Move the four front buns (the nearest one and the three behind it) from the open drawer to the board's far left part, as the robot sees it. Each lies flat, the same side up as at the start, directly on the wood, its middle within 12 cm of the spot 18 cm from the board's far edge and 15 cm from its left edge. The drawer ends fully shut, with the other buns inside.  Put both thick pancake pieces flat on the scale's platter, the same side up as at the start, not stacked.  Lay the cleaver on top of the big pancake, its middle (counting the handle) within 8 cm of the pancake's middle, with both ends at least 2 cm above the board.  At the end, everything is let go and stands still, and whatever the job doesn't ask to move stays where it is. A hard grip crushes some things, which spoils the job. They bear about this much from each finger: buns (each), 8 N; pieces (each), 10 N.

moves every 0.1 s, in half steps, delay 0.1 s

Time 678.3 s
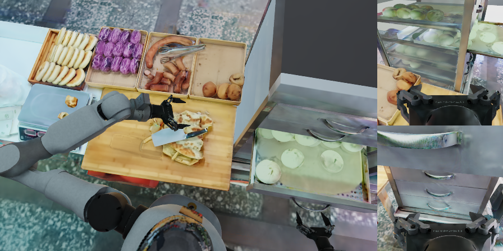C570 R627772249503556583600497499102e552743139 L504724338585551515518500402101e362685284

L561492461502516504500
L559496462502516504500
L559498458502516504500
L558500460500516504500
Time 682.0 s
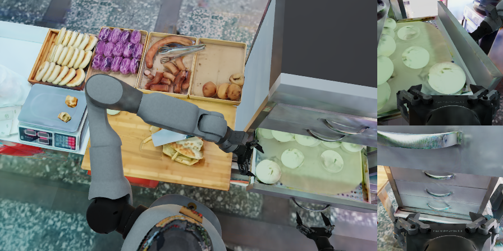C570 R627772249503556583600497499102e552743139 L571735287572562468460500408101e436653330

L513522491505510509500
L513518502503504505500
L510518497
L509518495e524490494
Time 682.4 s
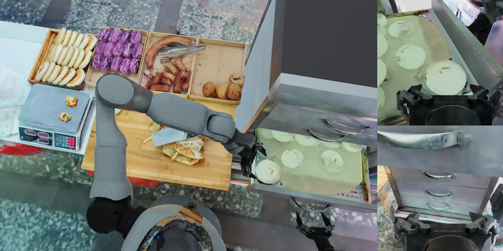C570 R627772249503556583600497499102e552743139 L574739285567566466455500411101e443652330

L507514496501502502500e521486493
L506510499
L506508499501502502500
L505510497
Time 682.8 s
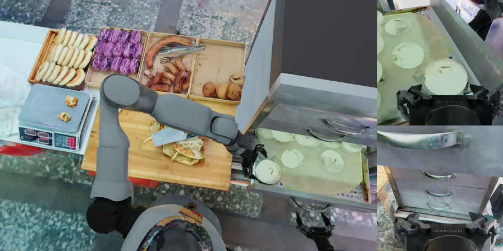C570 R627772249503556583600497499102e552743139 L575742284566567466454500411101e447651329

L507512496
L504508498
L503502501501500502487
L501500502503500501487e504492495
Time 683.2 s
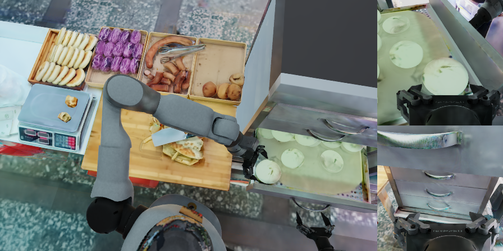C570 R627772249503556583600497499102e552743139 L576744284565568465453500412100e449652329

L500500500502500499490
hold
hold
hold
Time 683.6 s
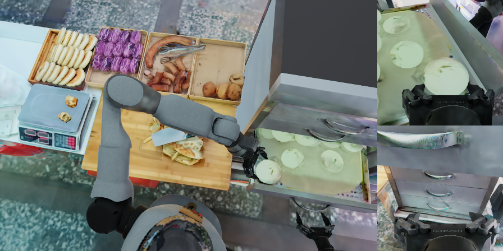C570 R627772249503556583600497499102e552743139 L576744284565568466453501412089e449651329

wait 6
L501500502500500500505
L500500500500500500505
L500500500500500500495
L500500500500500500493
L501500502500500500494
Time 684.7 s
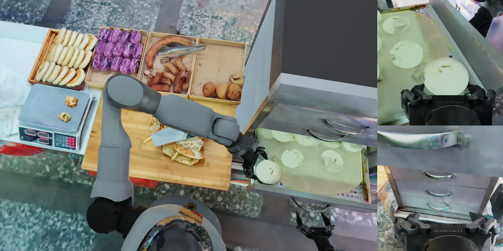C570 R627772249503556583600497499102e552743139 L576744284565568466453501412090e449651329

hold
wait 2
L500480500
L498462501
L493434504
